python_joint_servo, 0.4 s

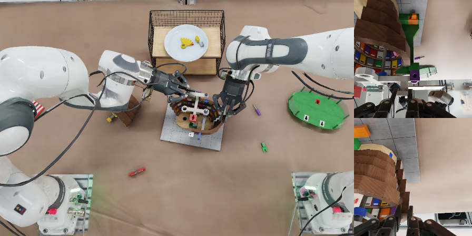R joints 30 18 8 -121 36 109 34, 271 -131 138, -68 21 -70, -28 -96 -1, 12. L joints -34 17 -8 -127 -98 130 -39, 362 -5 185, -18 -87 -45, 98 -20 -1, 14. Camera -41 28 1065, 32 2 -95, -1 -100 -3
right.servo_j([0.518, 0.319, 0.136, -2.119, 0.627, 1.900, 0.588])
right.gripper.move(0.012)
left.servo_j([-0.592, 0.288, -0.139, -2.218, -1.702, 2.269, -0.685])
left.gripper.move(0.014)

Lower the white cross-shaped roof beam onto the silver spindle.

right.gripper.move(0.003)
left.servo_j([-0.592, 0.307, -0.140, -2.210, -1.708, 2.267, -0.672])
left.gripper.move(0.000)
